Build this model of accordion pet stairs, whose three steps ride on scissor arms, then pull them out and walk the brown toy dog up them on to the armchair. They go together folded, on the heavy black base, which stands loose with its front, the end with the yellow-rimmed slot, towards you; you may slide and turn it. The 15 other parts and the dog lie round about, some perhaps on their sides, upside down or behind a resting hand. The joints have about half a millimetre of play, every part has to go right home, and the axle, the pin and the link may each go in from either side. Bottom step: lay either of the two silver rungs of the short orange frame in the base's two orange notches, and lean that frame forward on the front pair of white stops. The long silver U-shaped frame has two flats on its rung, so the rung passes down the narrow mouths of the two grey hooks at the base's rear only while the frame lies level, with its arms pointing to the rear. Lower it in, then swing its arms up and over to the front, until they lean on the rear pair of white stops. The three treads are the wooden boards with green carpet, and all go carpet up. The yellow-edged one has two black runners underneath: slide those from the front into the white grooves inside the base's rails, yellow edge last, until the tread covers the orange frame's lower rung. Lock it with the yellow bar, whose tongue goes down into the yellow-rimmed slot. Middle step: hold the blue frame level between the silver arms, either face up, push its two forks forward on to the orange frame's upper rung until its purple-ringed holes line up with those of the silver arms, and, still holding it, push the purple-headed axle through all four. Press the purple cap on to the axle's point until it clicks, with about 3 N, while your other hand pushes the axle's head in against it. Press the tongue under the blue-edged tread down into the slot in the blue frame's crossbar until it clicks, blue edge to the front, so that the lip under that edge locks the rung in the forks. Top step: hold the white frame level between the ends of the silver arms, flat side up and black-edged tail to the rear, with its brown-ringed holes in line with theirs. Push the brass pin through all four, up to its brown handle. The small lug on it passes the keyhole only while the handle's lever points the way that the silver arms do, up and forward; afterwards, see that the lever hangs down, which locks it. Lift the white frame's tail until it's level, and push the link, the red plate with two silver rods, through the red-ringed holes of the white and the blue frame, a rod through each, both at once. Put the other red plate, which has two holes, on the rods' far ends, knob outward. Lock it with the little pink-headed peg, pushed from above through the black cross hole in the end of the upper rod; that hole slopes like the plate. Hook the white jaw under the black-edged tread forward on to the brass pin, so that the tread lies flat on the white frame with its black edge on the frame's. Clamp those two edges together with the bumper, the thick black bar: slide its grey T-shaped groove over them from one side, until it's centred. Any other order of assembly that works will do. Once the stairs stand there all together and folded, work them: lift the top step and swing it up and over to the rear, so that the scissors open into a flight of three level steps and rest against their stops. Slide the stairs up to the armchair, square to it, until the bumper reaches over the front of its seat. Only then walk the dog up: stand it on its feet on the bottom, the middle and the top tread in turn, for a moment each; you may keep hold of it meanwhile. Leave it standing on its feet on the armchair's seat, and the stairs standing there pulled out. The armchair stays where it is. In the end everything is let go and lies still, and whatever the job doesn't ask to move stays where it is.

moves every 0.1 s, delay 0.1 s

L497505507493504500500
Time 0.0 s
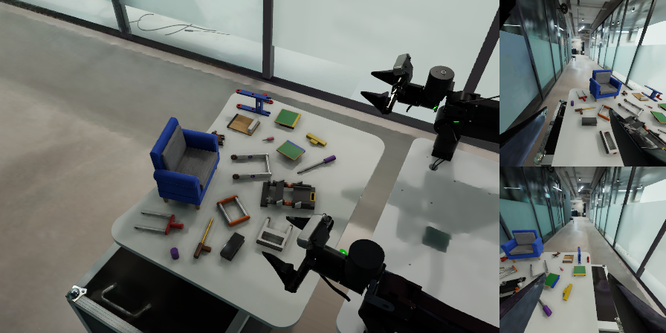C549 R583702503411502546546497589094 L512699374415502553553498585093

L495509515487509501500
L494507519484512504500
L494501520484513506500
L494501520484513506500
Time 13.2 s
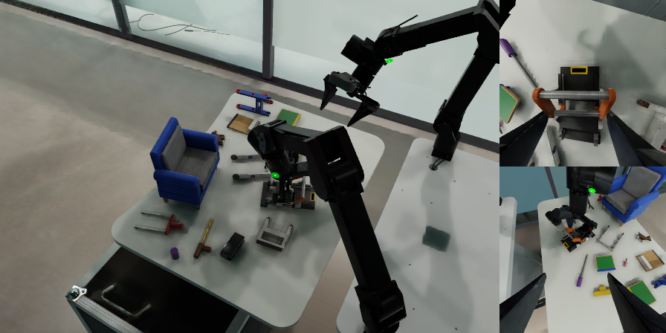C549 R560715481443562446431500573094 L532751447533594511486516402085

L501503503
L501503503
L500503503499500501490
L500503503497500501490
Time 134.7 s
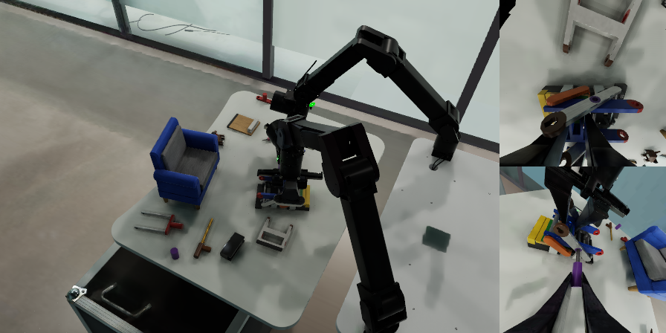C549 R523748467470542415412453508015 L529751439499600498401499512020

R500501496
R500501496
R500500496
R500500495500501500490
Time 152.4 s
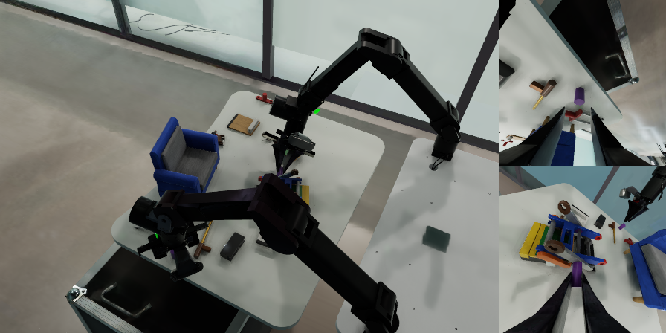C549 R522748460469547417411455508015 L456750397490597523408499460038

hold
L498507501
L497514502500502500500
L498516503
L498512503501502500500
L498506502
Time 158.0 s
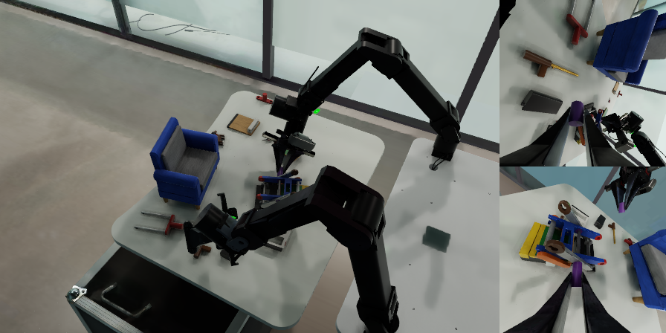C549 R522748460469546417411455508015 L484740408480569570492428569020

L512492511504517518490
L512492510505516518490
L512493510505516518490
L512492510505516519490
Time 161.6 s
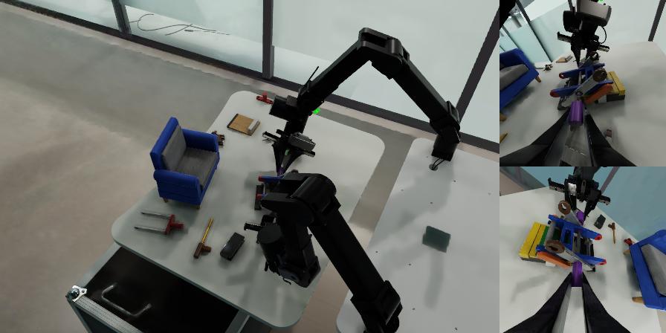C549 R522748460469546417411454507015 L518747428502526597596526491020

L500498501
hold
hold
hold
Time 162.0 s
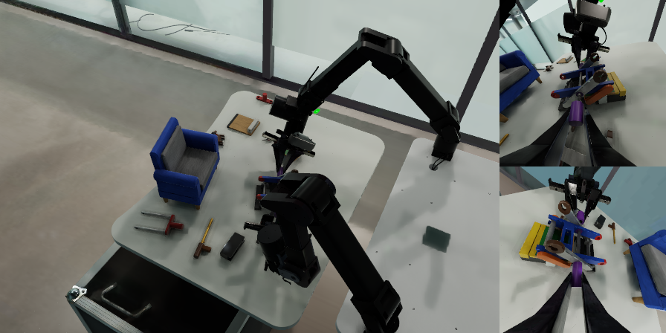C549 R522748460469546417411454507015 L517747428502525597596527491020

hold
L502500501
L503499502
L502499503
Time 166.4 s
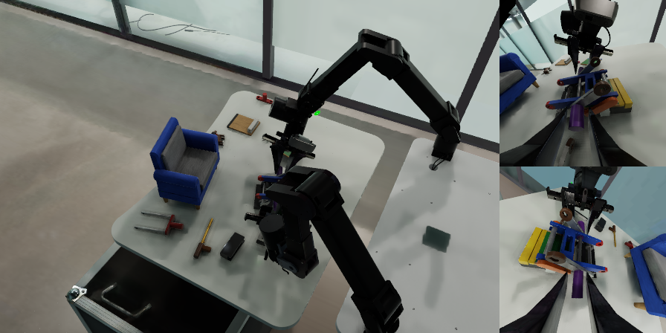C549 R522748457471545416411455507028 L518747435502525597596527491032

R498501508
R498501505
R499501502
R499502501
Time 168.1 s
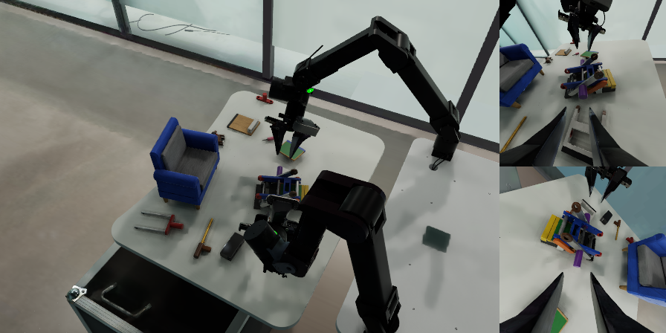C549 R525740469477562425412454489042 L514738418505541591597519486033

R506495507511493499509 L504493478488503493500
R509497512514491499509 L501487474485503492500
R508498509511493499505 L498488480489502495500
R508499510511493499509 L502492478488503493500
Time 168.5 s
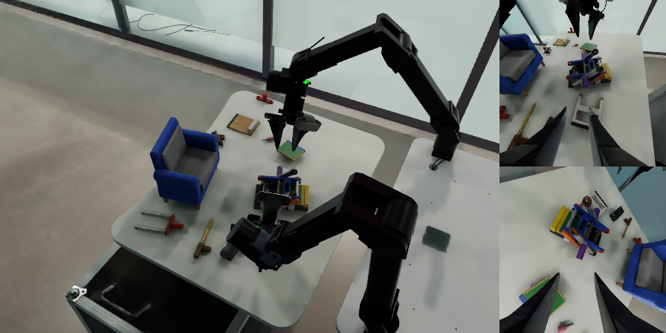C549 R525737472483573434414457474053 L511732410509553584598511483033

R508500514514491499509 L500487472485503492500
R507500511511493499505 L499488479489502495500
R508501511512493498509 L506497490494502497500
R508501514515491498509 L507501497498501498500
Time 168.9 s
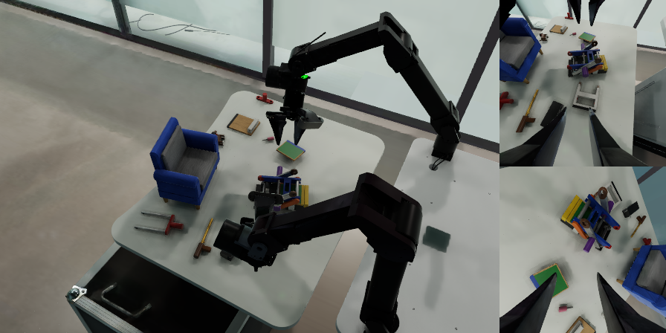C549 R527736477489583445417462460063 L509729402514563576598502480033

R509501518517490499513 L504499499
R510502519518489499509 L503498499
R509504519518489499508 L502498500
R508505518519489499505 L502499500
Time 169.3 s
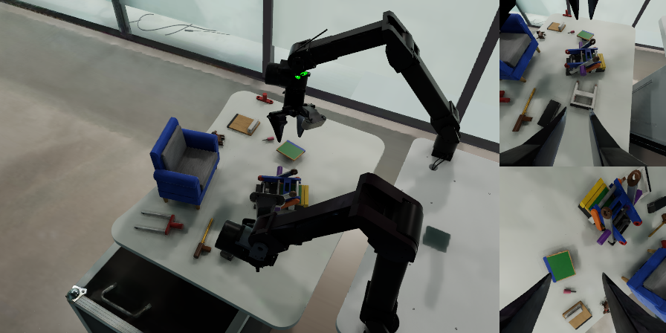C549 R529736483494592462422472443078 L510729402515564575598501480033

R508508516519489499500
R507511515518489499500
R504508510512492499500
R502509506507495500500
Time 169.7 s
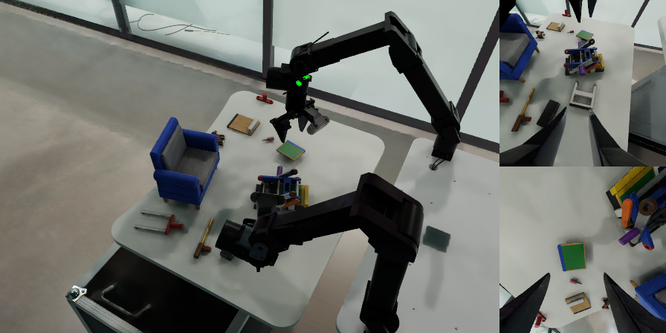C549 R531739487499598483431487429082 L511729402515564575598501480033

R502510504505497500500
R502511503505497499500
R501509502504497499500
R502510502504497499500
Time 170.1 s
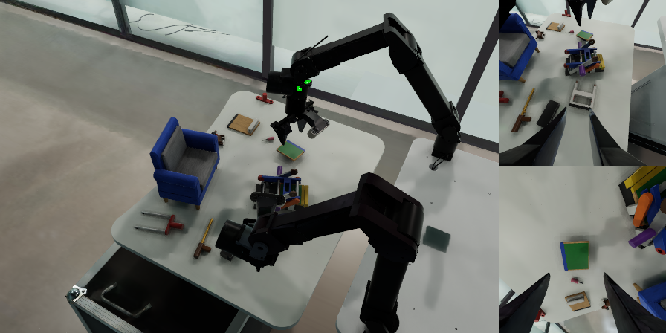C549 R531741488498599489433490426082 L511729402515564575598501480033

R503512502504497498500
R503513503504498498500
R503510502503498498500
R504507502
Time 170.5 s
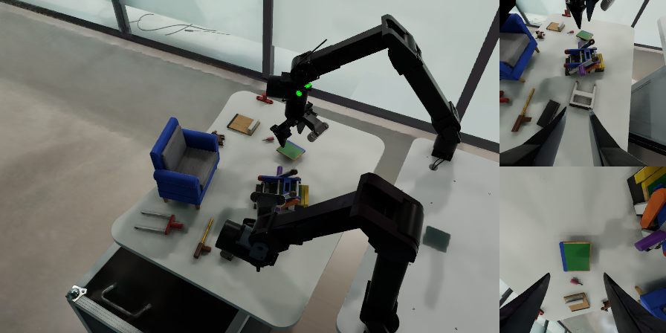C549 R531744489498600493435493425082 L511729402515564575598501480033

R504505501
R504505501
R503504501
R503504502
R503503501
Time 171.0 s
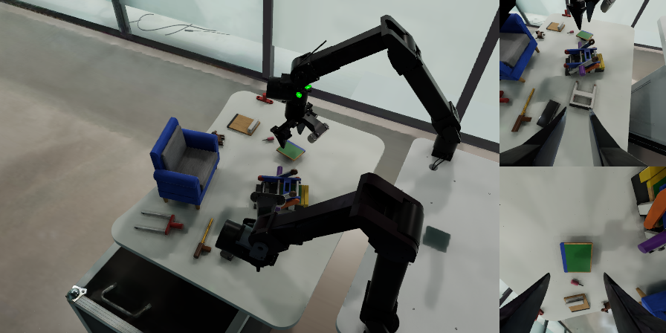C549 R531745489499600494435494424082 L511729402515564575598501480033

R502502501
hold
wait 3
R501508500
R501515500
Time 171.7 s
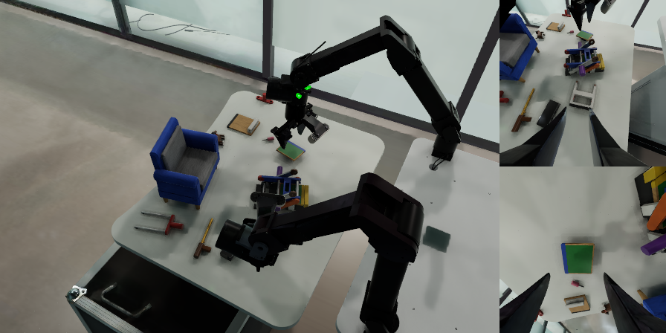C549 R531746489500600494436495423082 L511729402515564575598501480033

R500516500
R498512500
R497506500
R498506500
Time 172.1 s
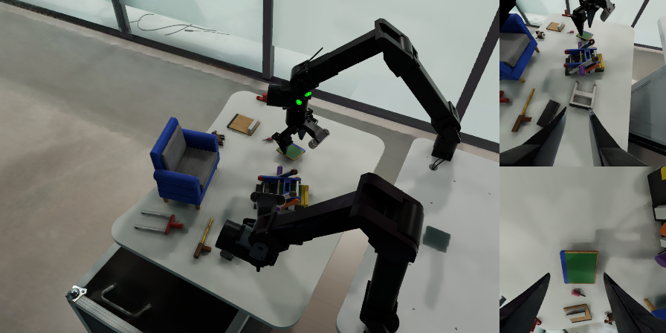C549 R532751489501600494436496423082 L511729402515564575598501480033

R499507499
R499507499
R498506499
R498506499
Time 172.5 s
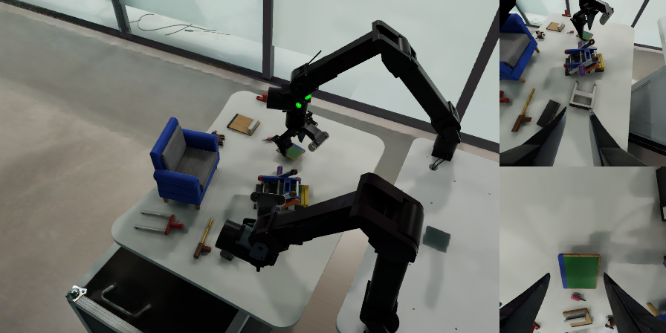C549 R532754489500600494436496423082 L511729402515564575598501480033

R498506499
R499504499
R499501499
hold
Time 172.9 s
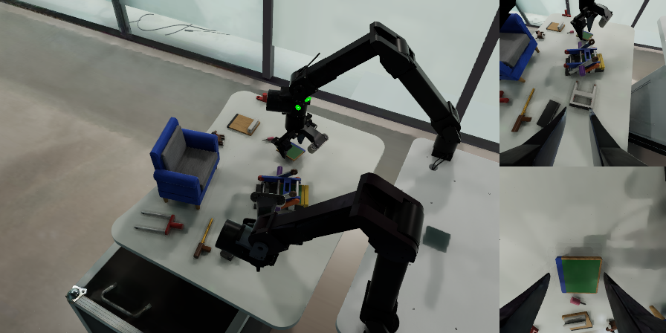C549 R532756489500600494436496423082 L511729402515564575598501480033

hold
R498499499499501500460
R498499499499501500460
R499500499499500501460
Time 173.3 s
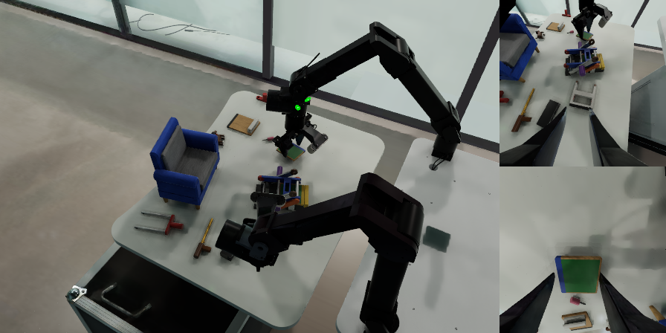C549 R532756489500600494436495423063 L511729402515564575598501480033

R500500499499500500460
R500500499499500500460
R500500499499500500460
hold
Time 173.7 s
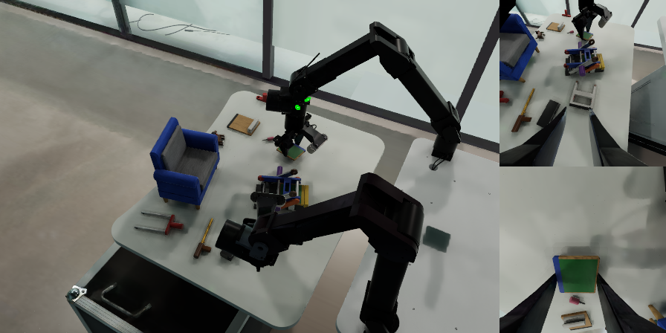C549 R531756489500600493436495424059 L511729402515564575598501480033

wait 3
R509484496499505499490
R518469492499509499490
R526466487498513498490
R529475484497516498490
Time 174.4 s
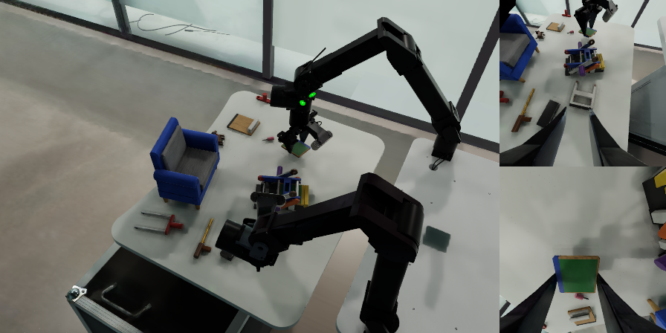C549 R536749487500600492431495428059 L511729402515564575598501480033

R525487487497513498490
R518487481497514498490
R514484474497516498490
R511485474497513499490
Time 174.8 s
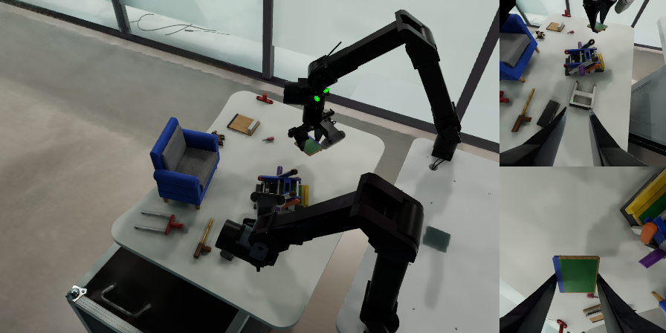C549 R544743481501599489419495442059 L511729402515564575598501480033

R507486473497514498490
R504486469497516498490
R502487471498514498490
R498486471497514498490
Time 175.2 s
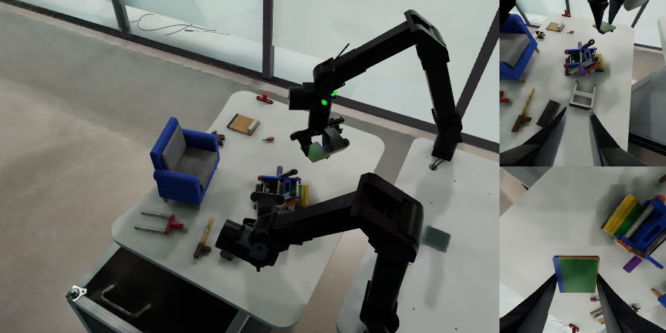C549 R547739470502599486410495456059 L511729402515564575598501480033

R495486469497516498490
R495489472497514498490
R492491472497515497490
R488491472497517497490
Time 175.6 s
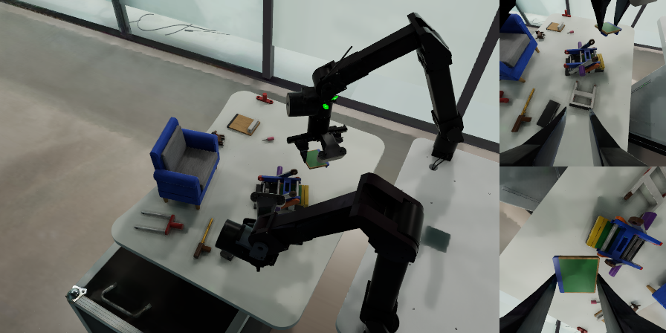C549 R545734459501598483404496472059 L511729402515564575598501480033

R489492475497514498490
R485493478497514497490
R480494483497514497490
R480495484497513498490
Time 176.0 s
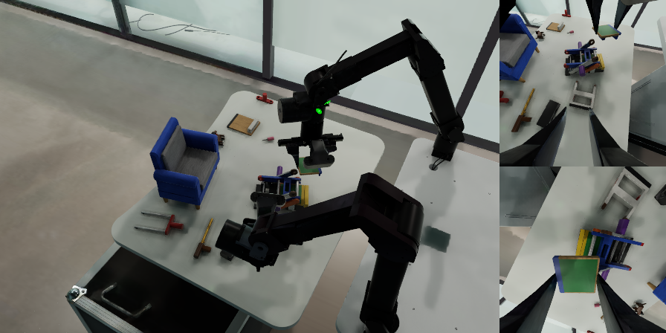C549 R539731451500598480401498490059 L511729402515564575598501480033

R489496489498509498490
R492501492498506498490
R492505493498505498490
R491506493499505499490
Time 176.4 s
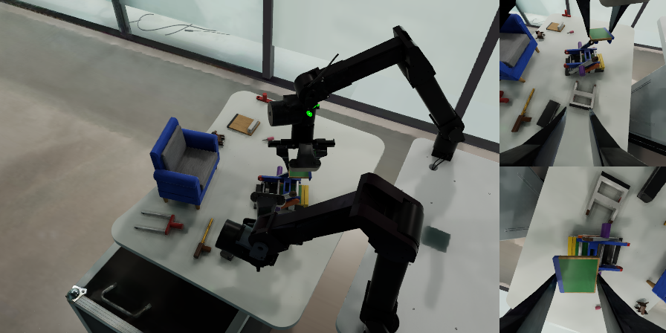C549 R533731447500598478400500501059 L511729402515564575598501480033

R493504494499504500490
R494502494499503500490
R492502495
R493502494499503500490
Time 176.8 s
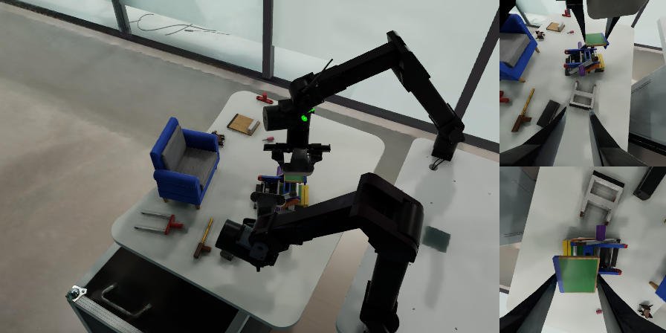C549 R531734446500597478400501506059 L511729402515564575598501480033

R495503494499503499490
R496501495
R498500497
R500499498
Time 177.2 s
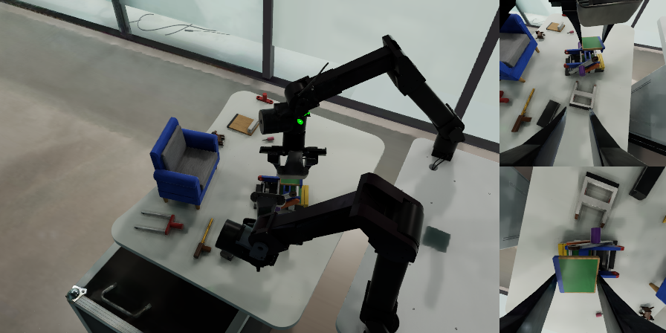C549 R529735445500597478400502508059 L511729402515564575598501480033

R500499498
R500499498
R500499498
R500499498
hold
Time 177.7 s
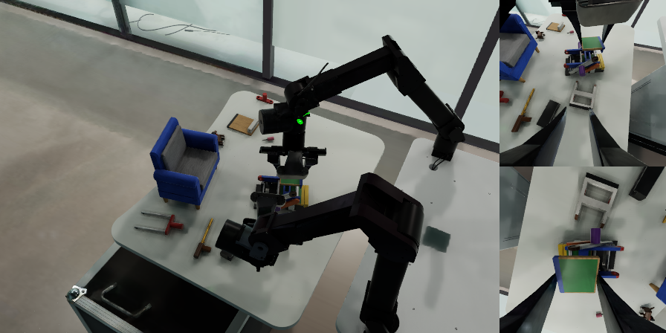C549 R529735445500597477400502509059 L511729402515564575598501480033

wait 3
R500499500499501501490
R500498499
R499500499
R498501500
R498503500
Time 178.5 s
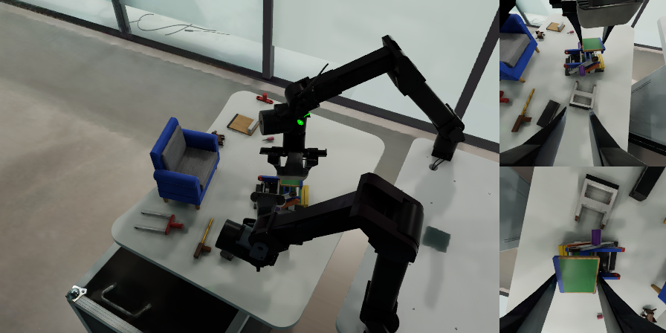C549 R529735444500597476400502509059 L511729402515564575598501480033

R499504500
R499506500
R499506500
R499504500
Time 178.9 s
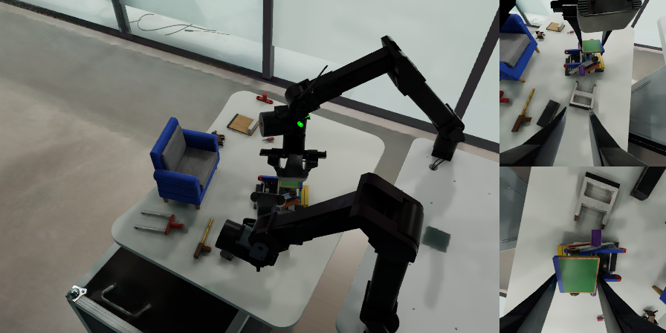C549 R529737444499597476400501509059 L511729402515564575598501480033

R499503500
R500503502
R500502504
R500502505
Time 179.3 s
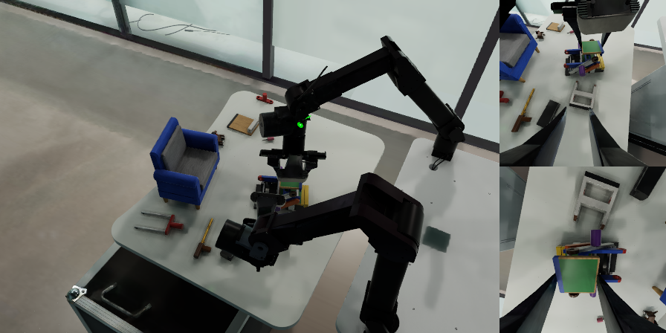C549 R529738444499597476400501509059 L511729402515564575598501480033

R500501506
R500501506
R500500506
R500498505
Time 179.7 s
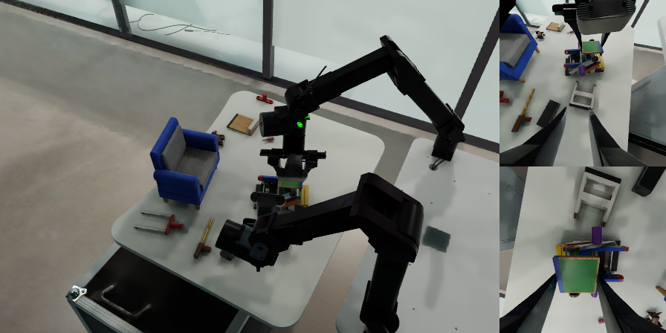C549 R529739445500597475401502510059 L511729402515564575598501480033

R499498505
R499498505503500501490
R499499505505500501490
R499500505508500501490
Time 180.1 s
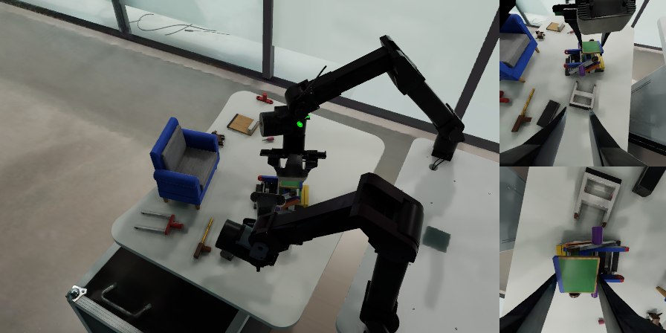C549 R529738445500597475400502510059 L511729402515564575598501480033

R499501505510500500490
R500504504511500499490
R501507503511501499490
R501507503509501499490
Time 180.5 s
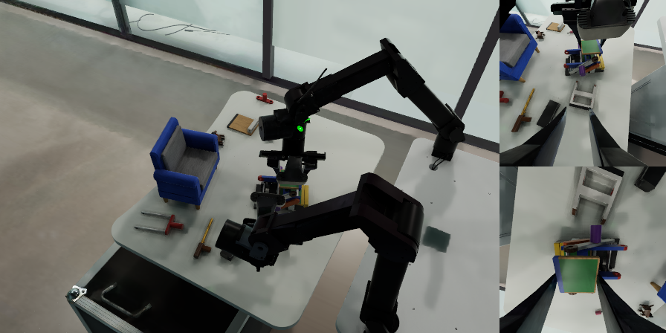C549 R529738445499599485400501509059 L511729402515564575598501480033

R500505502507501499490
R500505502506500499490
R501505502506500499490
R501504501504500500490
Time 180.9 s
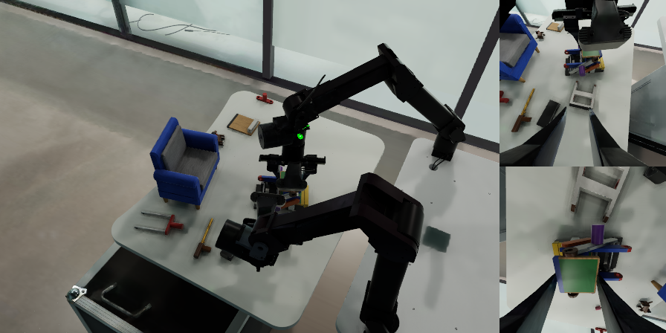C549 R529740445500600493400501509059 L511729402515564575598501480033

R500503500
R500502500
R499502501
R499504501
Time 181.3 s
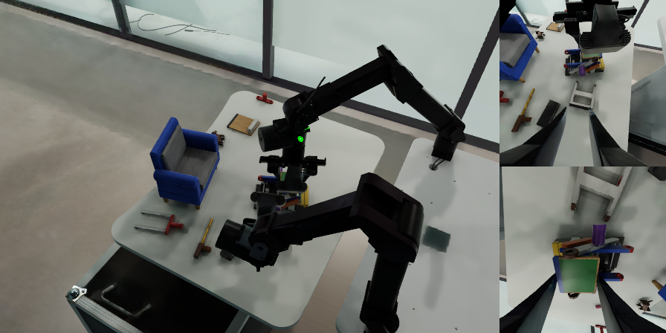C549 R529740445500600495400501509059 L511729402515564575598501480033

R499505500
R499507500
R500509501
R500507501
R500504501
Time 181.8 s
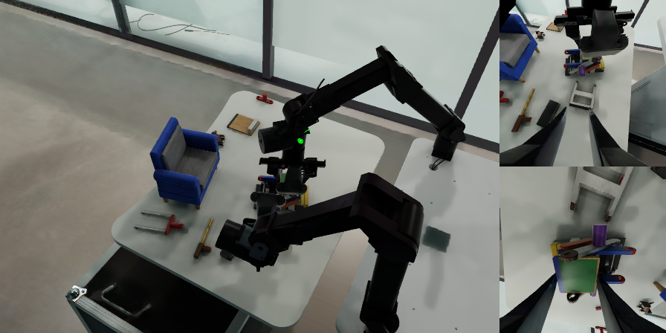C549 R529742445500600495400501509059 L511729402515564575598501480033

R499503500
R499502500
R499502501
R500502501
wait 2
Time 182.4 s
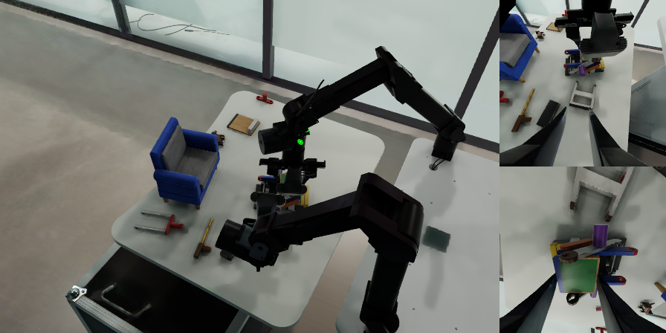C549 R529743445500600495400501509059 L511729402515564575598501480033

hold
hold
R500502500
R500504500
R500506500
